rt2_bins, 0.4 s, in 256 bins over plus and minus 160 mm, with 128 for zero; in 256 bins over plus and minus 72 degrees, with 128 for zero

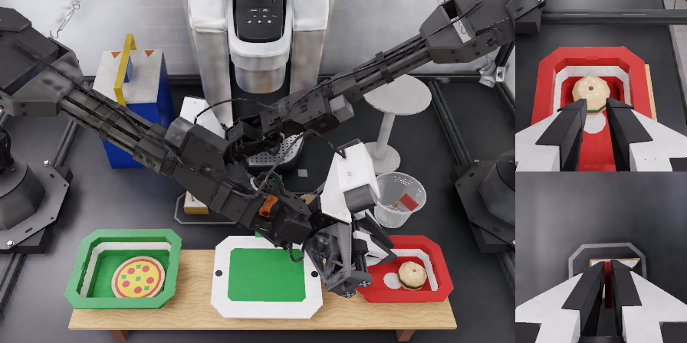R 17 119 78, 3 70 -71, 100 -3 2, 4. L -186 -161 173, 0 -87 -50, -100 0 1, 14. Camera -497 0 668, 68 1 -74, 0 -100 -1

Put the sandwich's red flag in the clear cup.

0 128 131 166 129 130 124 255 128 128 128 128 128 128 198
